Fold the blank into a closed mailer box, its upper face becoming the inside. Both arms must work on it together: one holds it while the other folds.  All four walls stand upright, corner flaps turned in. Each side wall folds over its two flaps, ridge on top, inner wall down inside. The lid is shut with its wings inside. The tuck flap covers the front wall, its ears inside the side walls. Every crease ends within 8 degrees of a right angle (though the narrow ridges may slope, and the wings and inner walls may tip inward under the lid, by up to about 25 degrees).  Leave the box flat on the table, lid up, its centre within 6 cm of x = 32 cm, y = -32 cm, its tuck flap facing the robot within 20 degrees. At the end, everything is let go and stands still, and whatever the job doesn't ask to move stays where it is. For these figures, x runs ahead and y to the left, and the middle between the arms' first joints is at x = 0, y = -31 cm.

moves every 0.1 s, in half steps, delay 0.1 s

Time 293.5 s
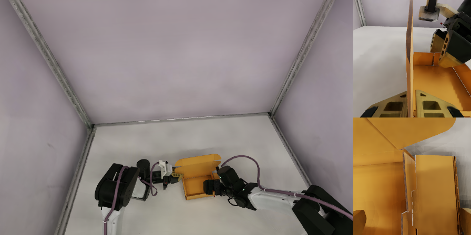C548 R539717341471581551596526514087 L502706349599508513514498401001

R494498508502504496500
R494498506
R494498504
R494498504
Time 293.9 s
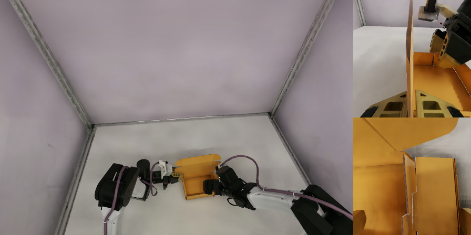C548 R539717342471581552596525514087 L502706349599508513514498401001

R494498504
R494498504
R494498502
R494498502
R494496502
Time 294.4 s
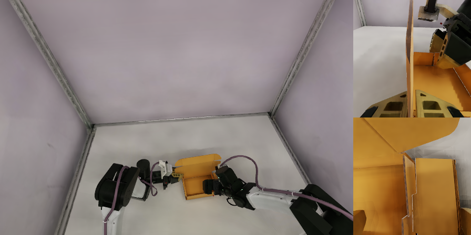C548 R539717342473580553596524513087 L502706349599508514514498401001

R496496500
R496496498
R496496498
R496496498
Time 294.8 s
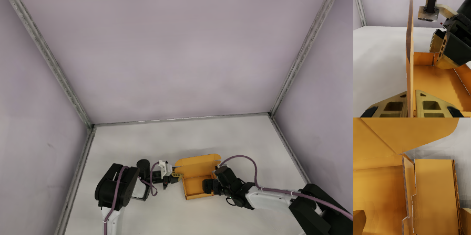C548 R539717342474581553597523512087 L502706349599508514514498401001

R496496498
R496496500
R496496500
R496496500
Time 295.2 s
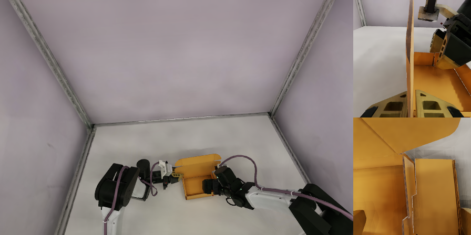C548 R539717342474581553597523512087 L502706349599508514514498401001

R498496500
R498496502
R500494500
R504494500502500498500
R504482500
R504468500
R500460500
R496456502502500502500
